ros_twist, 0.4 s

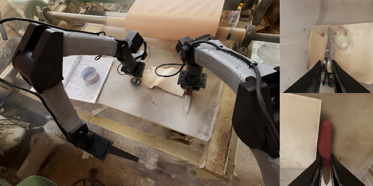R 366 -7 13, -1 -1 -100, 11 -99 1, 20. L 376 251 16, 23 -1 -97, -2 -100 1, 26. Camera 30 -38 571, 38 36 -85, 41 -89 -20

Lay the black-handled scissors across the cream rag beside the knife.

right_twist: {linear: {x: 0.000, y: -0.009, z: 0.038}, angular: {x: 0.01, y: 0.00, z: 0.03}}
right_gripper: {position: 0.014}
left_twist: {linear: {x: 0.001, y: 0.004, z: 0.053}, angular: {x: 0.02, y: 0.02, z: 0.18}}
left_gripper: {position: 0.020}
